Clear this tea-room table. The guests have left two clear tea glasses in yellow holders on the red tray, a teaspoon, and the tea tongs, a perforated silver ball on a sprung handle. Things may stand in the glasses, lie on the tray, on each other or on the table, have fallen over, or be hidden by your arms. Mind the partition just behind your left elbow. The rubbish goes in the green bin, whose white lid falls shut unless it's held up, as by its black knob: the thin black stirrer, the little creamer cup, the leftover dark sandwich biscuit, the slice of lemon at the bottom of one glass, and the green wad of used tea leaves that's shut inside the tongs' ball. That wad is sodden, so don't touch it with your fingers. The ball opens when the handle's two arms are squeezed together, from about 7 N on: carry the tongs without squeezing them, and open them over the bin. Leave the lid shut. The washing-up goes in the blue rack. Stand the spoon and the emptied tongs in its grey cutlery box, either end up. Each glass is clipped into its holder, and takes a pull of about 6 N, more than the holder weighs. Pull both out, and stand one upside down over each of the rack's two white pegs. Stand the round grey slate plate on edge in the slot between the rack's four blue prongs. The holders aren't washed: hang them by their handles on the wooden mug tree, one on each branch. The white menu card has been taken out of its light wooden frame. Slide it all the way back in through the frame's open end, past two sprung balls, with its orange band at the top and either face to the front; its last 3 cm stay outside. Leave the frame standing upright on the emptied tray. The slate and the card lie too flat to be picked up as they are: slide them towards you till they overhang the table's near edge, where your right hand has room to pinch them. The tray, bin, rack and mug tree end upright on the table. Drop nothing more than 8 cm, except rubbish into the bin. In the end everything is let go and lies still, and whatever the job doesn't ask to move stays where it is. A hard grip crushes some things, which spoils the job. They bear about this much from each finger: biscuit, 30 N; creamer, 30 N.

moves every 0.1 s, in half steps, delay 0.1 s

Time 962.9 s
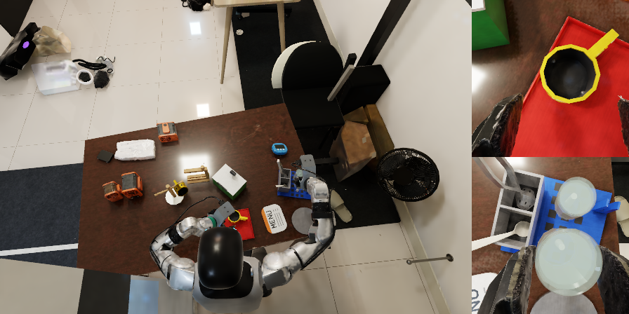C563 R569747353496584553600502505044e568707290 L492769316556575535552501415077e431739285

R512494502
R512494500
R510496500
R508496501
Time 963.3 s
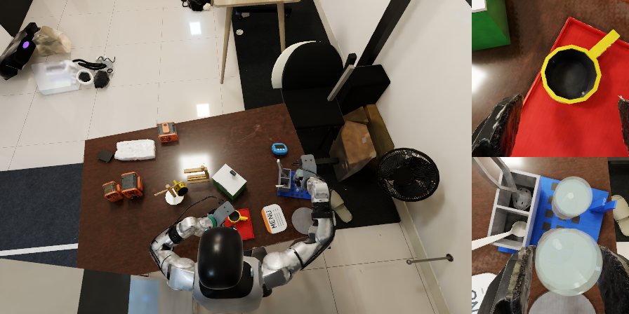C563 R569747353497584554600501504044e568707290 L492769316556575535552501415077e431739285

R506496501
R504496501
hold
hold
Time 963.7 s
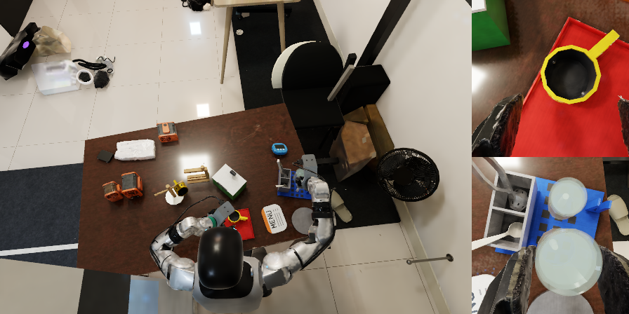C563 R570746353498584554600500502044e569708290 L492769316556575535552501414077e431739285

R499524496 L509512504498508502500
R499546494 L518524511497516504500
R496560497 L523536516499520506500
R486558508505498505490 L523542516499520506500
R488554508 L522540514499520506500
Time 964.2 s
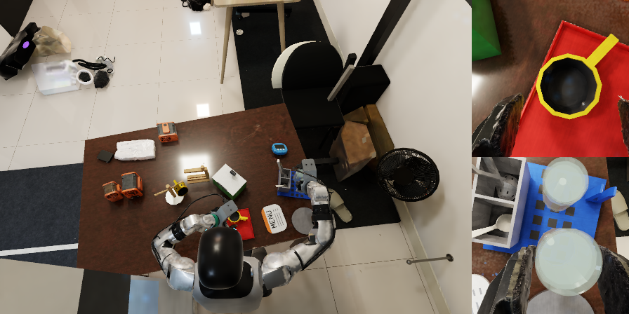C563 R571756351500585553600500502044e569711288 L496773318558577527543500410077e433738289

R493550507 L520536514499518506500
R499538506 L514526511501514504500
R501534504 L509520508502510502500
R500526502 L503510505
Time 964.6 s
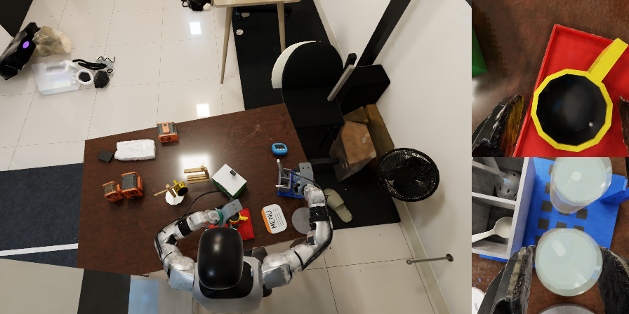C563 R570763352498584554600501502044e569715288 L499778320558579521535500406077e435737292

R498520500 L502504502
R500512498 L502500502502500500465
R500508498 L502498502502500500465
R498506498 L502498502502500500477
